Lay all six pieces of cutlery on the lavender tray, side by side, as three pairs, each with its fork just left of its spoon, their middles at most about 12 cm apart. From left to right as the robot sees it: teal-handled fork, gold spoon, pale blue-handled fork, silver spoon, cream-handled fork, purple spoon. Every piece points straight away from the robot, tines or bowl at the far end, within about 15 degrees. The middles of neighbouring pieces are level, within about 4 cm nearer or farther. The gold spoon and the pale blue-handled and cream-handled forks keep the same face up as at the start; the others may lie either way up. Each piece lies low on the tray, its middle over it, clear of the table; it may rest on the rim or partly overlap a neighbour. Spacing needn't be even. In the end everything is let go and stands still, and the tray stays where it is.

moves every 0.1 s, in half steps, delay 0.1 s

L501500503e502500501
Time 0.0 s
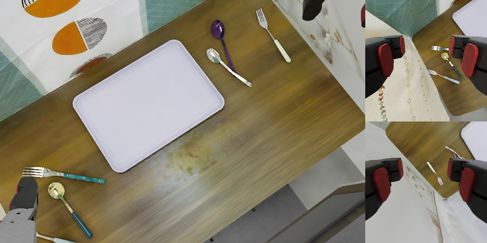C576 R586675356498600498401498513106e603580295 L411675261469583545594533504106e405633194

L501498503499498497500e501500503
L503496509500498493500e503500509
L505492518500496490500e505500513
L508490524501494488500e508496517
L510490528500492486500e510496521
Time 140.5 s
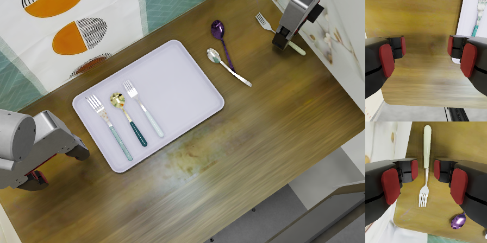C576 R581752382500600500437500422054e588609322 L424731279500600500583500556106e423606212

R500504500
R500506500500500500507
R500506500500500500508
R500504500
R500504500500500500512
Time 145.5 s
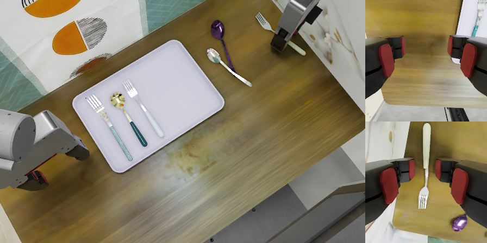C576 R581754382500600500436500423056e588610322 L424731279500600500583500556106e423606212

hold
hold
hold
hold
R500498500
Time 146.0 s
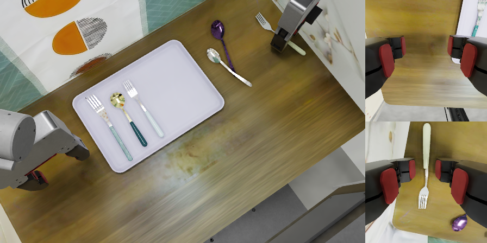C576 R581754382500600500436500423057e588610322 L424731279500600500583500556106e423606212

hold
hold
hold
R500500500500500500505
hold
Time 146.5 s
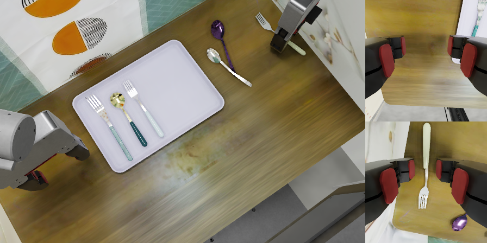C576 R581754382500600500436500423059e588610322 L424731279500600500583500556106e423606212

hold
R500500500500500500506
hold
hold
R500502500500500500508
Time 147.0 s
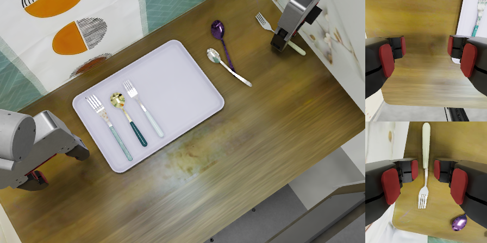C576 R580754382500600500436500423053e588610322 L424731279500600500583500556106e423606212

hold
hold
hold
hold
hold
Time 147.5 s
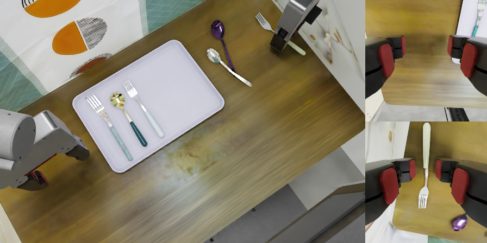C576 R581754382500600500436500423056e588610322 L424731279500600500583500556106e423606212

hold
hold
hold
hold
hold
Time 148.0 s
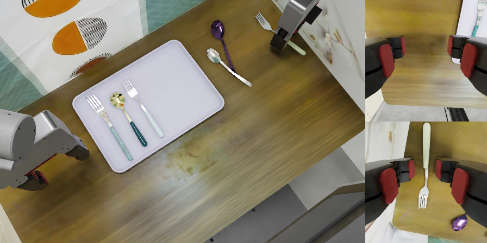C576 R581754382500600500436500423057e588610322 L424731279500600500583500556106e423606212

hold
R502500501499500502495
R502500501498500503500
R500502500
R499502502499500502496
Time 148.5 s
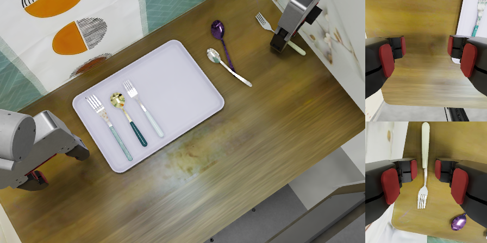C576 R580754381499600500436499423051e588610323 L424731279500600500583500556106e423606212

R500502500499498502490
R500502500500498500508
R500502500500500500495
hold
hold
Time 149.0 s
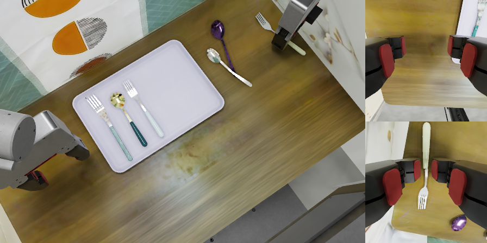C576 R580755381498600499437498423037e589610323 L424731279500600500583500556106e423606212

R499502502500500500495
hold
hold
R500500500500500500496
hold
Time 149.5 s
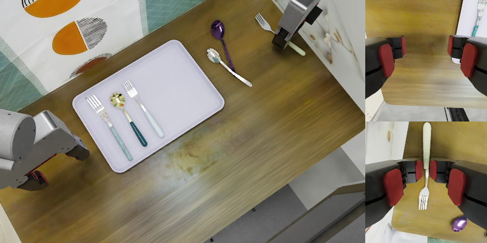C576 R581755381499600499436498423029e589611323 L424731279500600500583500556106e423606212

hold
hold
R500502500499500502507
hold
hold
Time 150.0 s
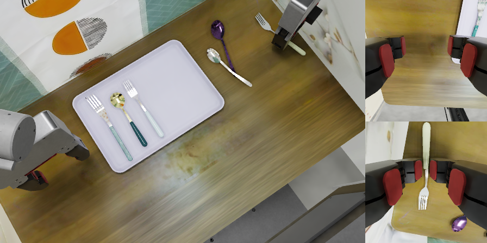C576 R581755381498600499437498423025e589611324 L424731279500600500583500556106e423606212

R500500500500500500508
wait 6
R500502500
hold
R500502500501500498496
hold
R500502500500500500495
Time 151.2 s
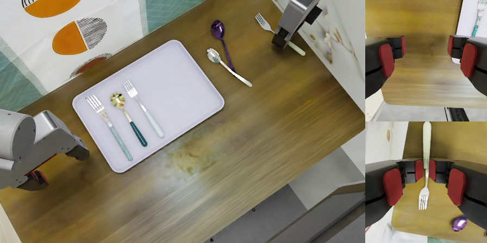C576 R580755382498600499437498423019e589611324 L424731279500600500583500556106e423606212

hold
R500502500500500500509
hold
R500500500500500500509
hold
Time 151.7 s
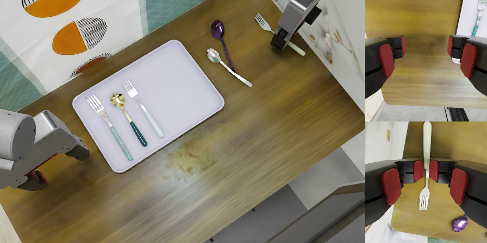C576 R580755382498600499436499423015e589611324 L424731279500600500583500556106e423606212

hold
hold
R500500500500500500509
R500500500500500500509
hold
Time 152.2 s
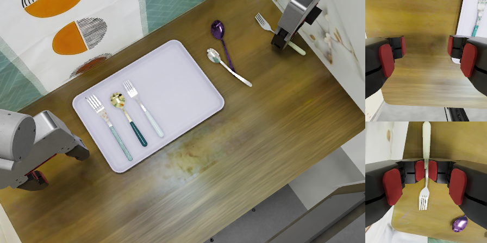C576 R580755382499600499437499423010e589611324 L424731279500600500583500556106e423606212

hold
hold
hold
hold
hold
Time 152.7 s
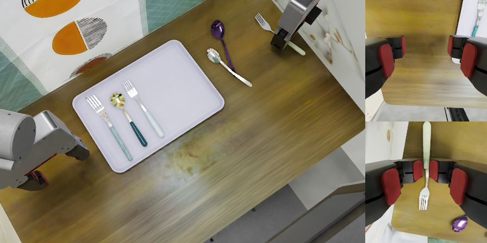C576 R580755382499600499437499423015e589611324 L424731279500600500583500556106e423606212

R500500500500500500509
R500500500500500500509
R500500500500500500509
R500500500500500500509
R500500500500500500509
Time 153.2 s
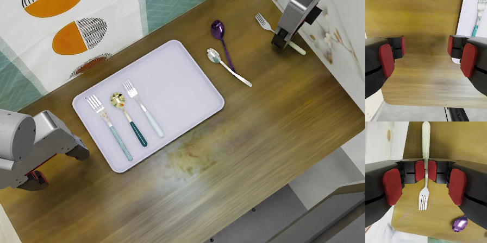C576 R580755382499600499437499423008e589611323 L424731279500600500583500556106e423606212

R500500500500500500509
R500500500500500500509
R500500500500500500509
R500496500500500500529
R500494500500500500529
R500496500500500500507
hold
R500500500500500500507
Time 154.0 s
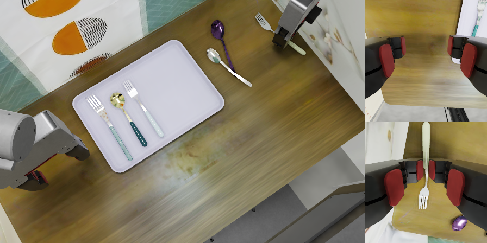C576 R580755382499600499436499423031e589611323 L424731279500600500583500556106e423606212

R500502500
R502502501500500500495
hold
hold
R499502502
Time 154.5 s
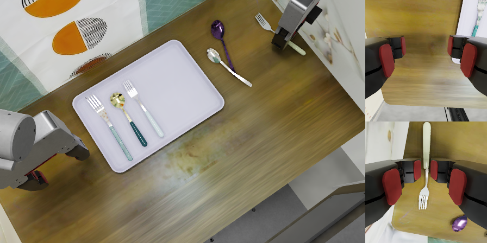C576 R581755382499600499437499423027e589611323 L424731279500600500583500556106e423606212

R500502500500500500506
hold
R500500500500500500505
hold
hold
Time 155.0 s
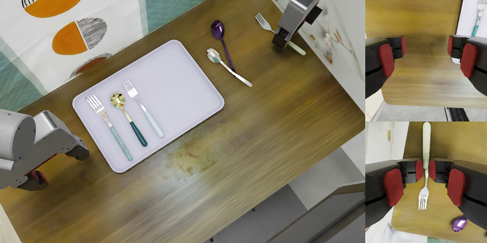C576 R580755382499600499437499422026e589611323 L424731279500600500583500556106e423606212

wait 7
R500502500
R498504499
R498504499500500500473
R499504502500500500473
R500506500
R501504498
hold
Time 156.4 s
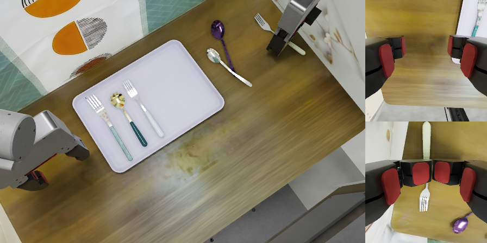C576 R581756382499600499437499423002e588612324 L424731279500600500583500556106e423606212

hold
hold
R500502500
R500504500
R500504500
R500500500
R500500500
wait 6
R500488500
R500476500500502500500
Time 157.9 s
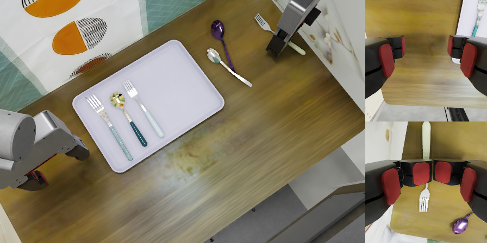C576 R580757381499600499437499423002e588612324 L424731279500600500583500556106e423606212

R490472508500502500540
R480472515500502500540
R482484512500500500540
R493496507500500500514
R497502501500500500525
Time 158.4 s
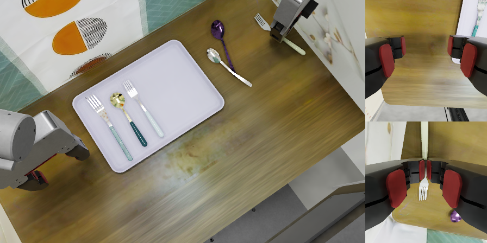C576 R577751384498600500436498423044e589611324 L424731279500600500583500556106e423606212

R499502502
R496500502500500500514
R496500502
R496500502
R498500503500500500513
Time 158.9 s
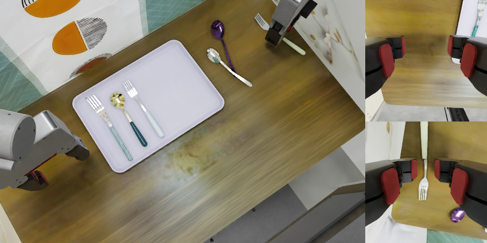C576 R576751384498600499436498423056e589612324 L424731279500600500583500556106e423606212

R498500503
R496500502500500500506
R496500502500500500508
R496500502
R497500501500500500511
